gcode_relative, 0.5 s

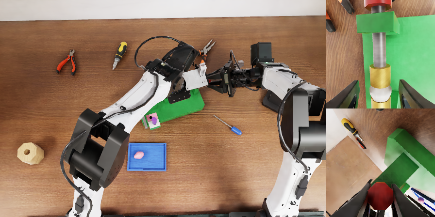R 443 -112 82, 17 89 -43, -68 -21 -70, 22. L 415 -20 89, 32 -19 -93, -93 -27 -26, 42. Camera 39 34 883, 36 0 -93, -2 -100 -1

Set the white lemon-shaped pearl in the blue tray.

T1 G91 G1 X0.0 Y0.0 Z0.0 A0.0 B0.0 C0.0 S8.4
T2 G91 G1 X-0.3 Y-0.5 Z0.1 A0.0 B0.0 C0.0 S42.4
